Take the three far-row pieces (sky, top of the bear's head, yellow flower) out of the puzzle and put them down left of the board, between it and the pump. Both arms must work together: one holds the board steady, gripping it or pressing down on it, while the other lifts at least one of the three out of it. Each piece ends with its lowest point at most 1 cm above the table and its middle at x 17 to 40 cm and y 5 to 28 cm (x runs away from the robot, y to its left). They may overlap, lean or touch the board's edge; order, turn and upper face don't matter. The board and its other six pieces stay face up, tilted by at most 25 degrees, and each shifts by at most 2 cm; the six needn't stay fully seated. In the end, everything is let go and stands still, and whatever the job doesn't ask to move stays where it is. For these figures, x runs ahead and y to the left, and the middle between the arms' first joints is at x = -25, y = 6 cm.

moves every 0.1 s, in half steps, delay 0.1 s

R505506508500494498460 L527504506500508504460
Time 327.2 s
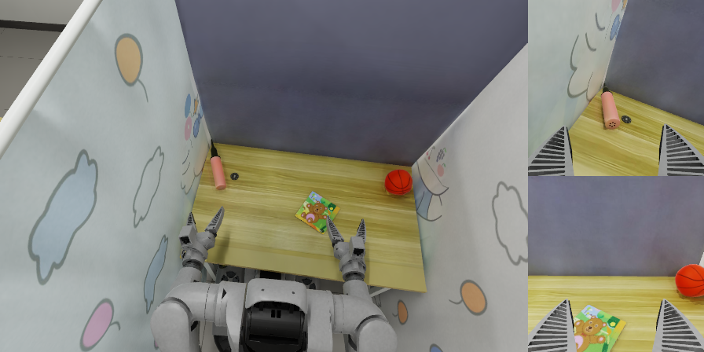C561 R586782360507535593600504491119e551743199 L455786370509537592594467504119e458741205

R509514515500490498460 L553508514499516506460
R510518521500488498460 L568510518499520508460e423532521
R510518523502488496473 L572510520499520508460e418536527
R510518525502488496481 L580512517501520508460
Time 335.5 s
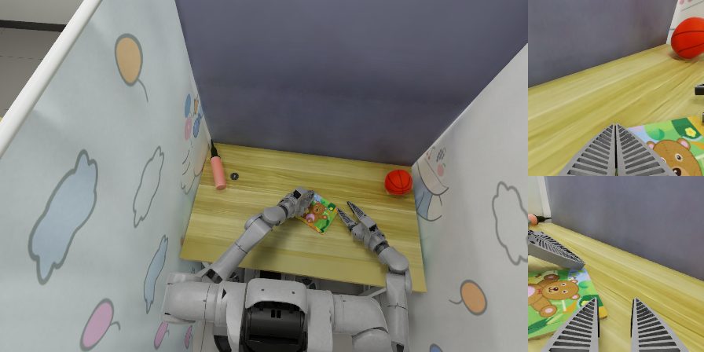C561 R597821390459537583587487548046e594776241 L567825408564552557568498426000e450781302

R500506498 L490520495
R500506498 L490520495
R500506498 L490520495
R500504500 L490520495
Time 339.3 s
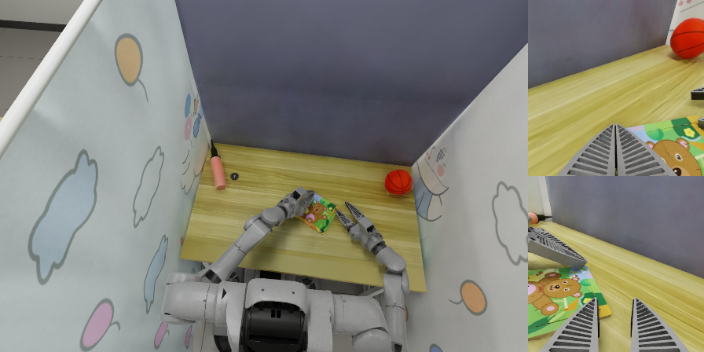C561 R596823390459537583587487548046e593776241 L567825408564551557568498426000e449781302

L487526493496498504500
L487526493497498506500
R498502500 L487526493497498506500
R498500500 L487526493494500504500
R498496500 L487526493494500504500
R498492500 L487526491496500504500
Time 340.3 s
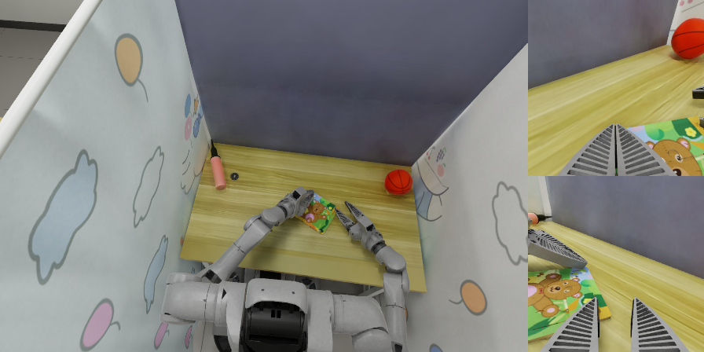C561 R595822390459538583587488548046e593776241 L567825408564551557568498427000e449781302

R511492515 L489526491496500504500
R511492517 L489526491496500504500
R507498511 L489526491494500504500
R501506506 L489526491494500504500
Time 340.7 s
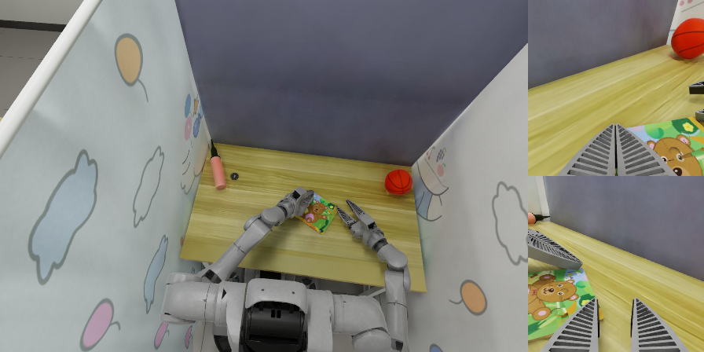C561 R597822392459538583587487548046e594777243 L567825408564551557568498426000e449781302

R502504500 L489526491494498504500
R508498497 L489526491496498504500
R510488497 L489526491496500504500
R510480497 L489526491496500504500
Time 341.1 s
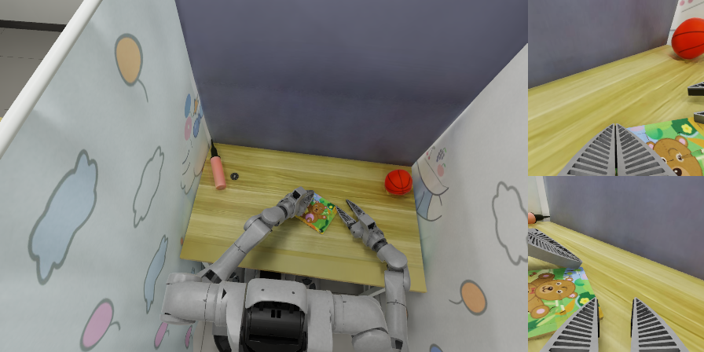C561 R597823392459537583587487548046e595777244 L567825408564552557568498427000e449781302

R496484496492492497500 L489526491494500504500
R484494495483482493500 L489526491494500504500
R478492500479478490500 L489526491494498504500
R472490504479478490500 L489526491496498504500
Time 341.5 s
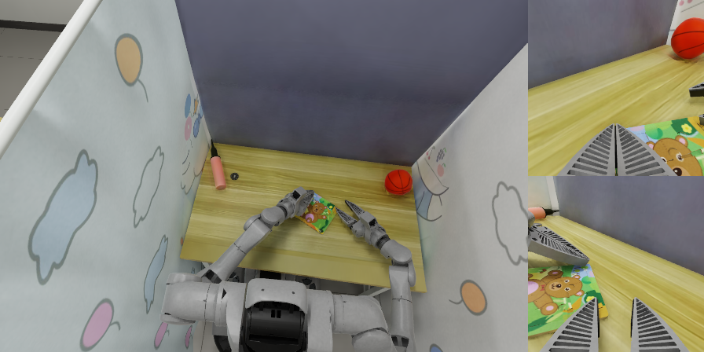C561 R595822391454546576582489556046e600775246 L567825408564552557568498426000e449781302

R464492505479478492500 L489526491496500504500
R468492505481480492500 L489526491494500504500
R481488508490486495500 L489526491494500504500
R485488507492488495500 L489526491494498504500
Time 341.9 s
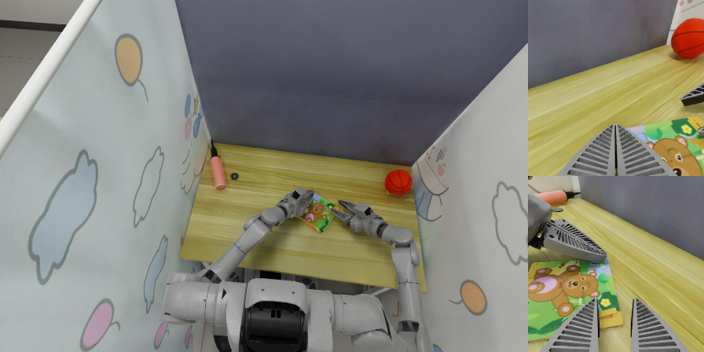C561 R589823391448559561573494568046e610771254 L567825408564551557568498426000e449781302

R482494504488488495500 L489526491494498504500
R484492503490488495500 L489526491496500504500
R489490507494490497500 L489526491496500504500
R490492505494492497500 L489526491496500504500
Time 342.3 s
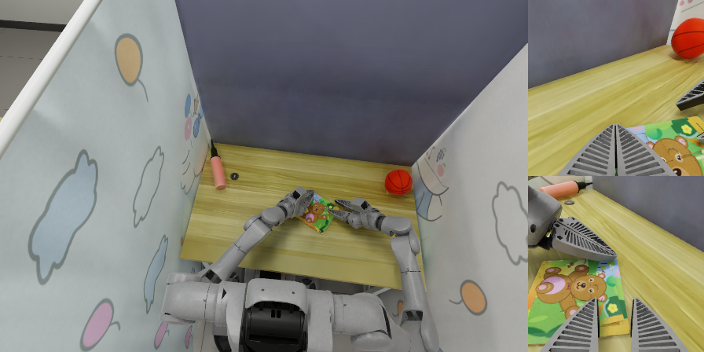C561 R585823390445566552567497575046e615769261 L567825408564552557568498426000e449781302

R492492505492492497500 L489526491494498504500
R490492505492492497500 L489526491494498504500
R492492505492492497500 L489526491494500504500
R492492505494492497500e527476532 L489526491496500504500
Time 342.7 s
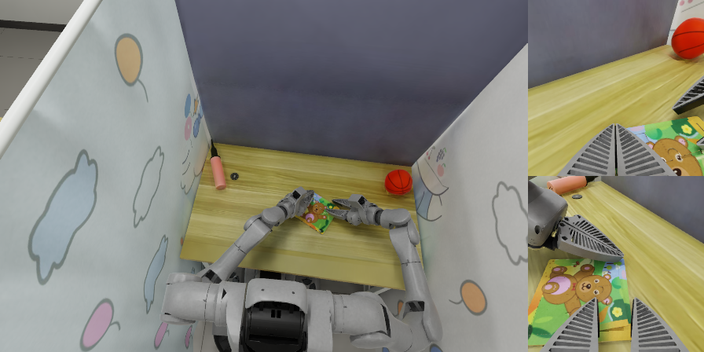C561 R583823390444570544562500578046e618767267 L567825408564552557568498427000e449781302

R499492506e522480518 L489526491496500504500
R505492508 L489526491496498504500
R500496504 L489526491494498504500
R498496502 L489526491494500504500
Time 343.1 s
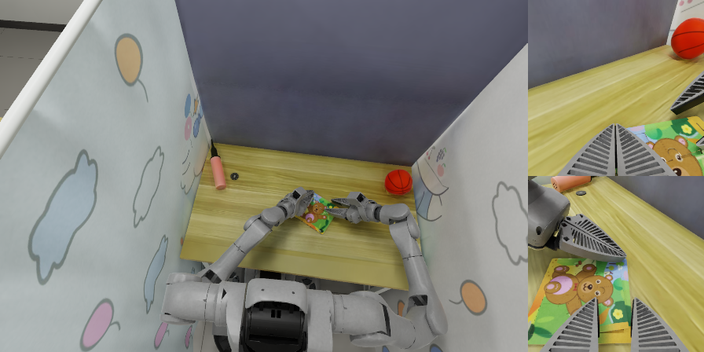C561 R583823390444572541560501580046e621764270 L567825408564551557568498427000e449781302

R498496502 L489526491494500504500
R498496502 L489526491496500504500
R498496502 L489526491496500504500
L489526491496498504500
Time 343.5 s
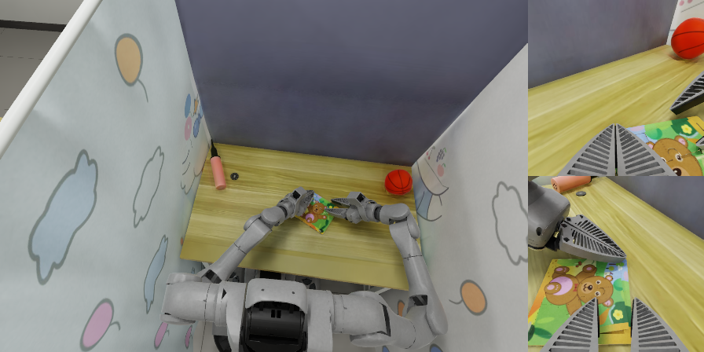C561 R582823391444572541560501580046e621764270 L567825408564551557568498426000e449781302

L489526491494498504500
L489526491494500504500
L489526491494500504500
L489526491496500504500
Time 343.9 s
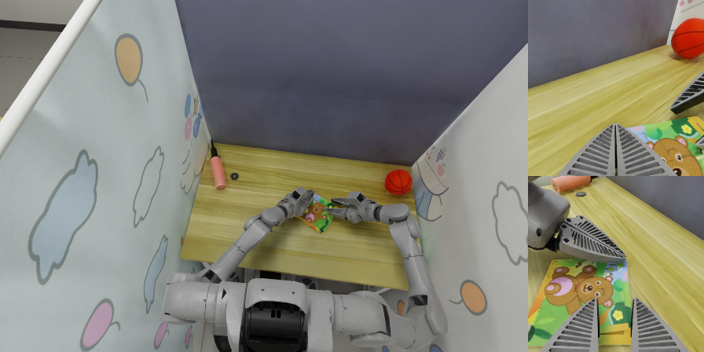C561 R582823391444572541560501580046e620764270 L567825408564551557568498426000e449781302

L489526491496500504500
R496502498500502500500 L489526491494498504500
R492504499500506500500 L489526491494498504500
R490508495498508500500 L489526491494500504500
R493506493 L489526491496500504500
R497508494 L489526491496500504500
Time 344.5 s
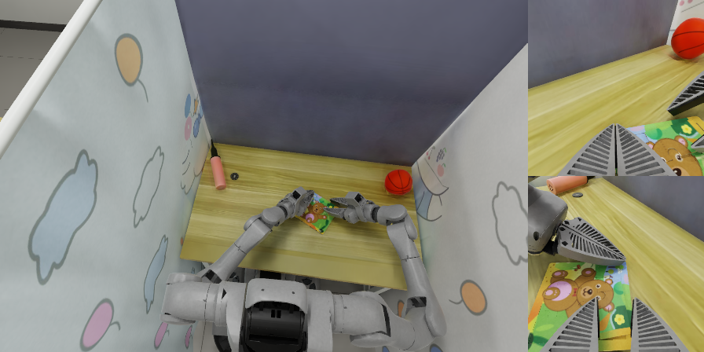C561 R581823391445572543562501578046e620765269 L567825408564552557568498426000e449781302

R502512496 L489526491496498504500
R502512496 L489526491494498504500
R501514494 L489526491494500504500
R501514494 L489526491494500504500
